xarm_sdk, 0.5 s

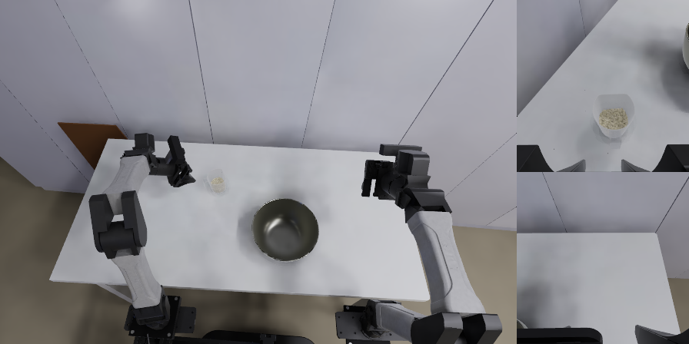R 333 -306 248, 73 0 -68, -1 -100 0, 73. L 440 272 106, 36 -75 -56, -91 -40 -5, 40. Camera -113 35 991, 55 0 -84, 3 -100 2
right.set_servo_cartesian([332.9, -305.7, 248.4, -179.7, -46.9, -0.7])
right.set_gripper_position(838)
left.set_servo_cartesian([439.5, 271.5, 106.3, -175.2, -55.6, -70.2])
left.set_gripper_position(459)

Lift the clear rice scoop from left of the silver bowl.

right.set_servo_cartesian([332.9, -305.7, 248.3, -179.7, -46.9, -0.7])
left.set_servo_cartesian([437.3, 243.5, 76.0, -181.5, -54.3, -64.8])
left.set_gripper_position(462)
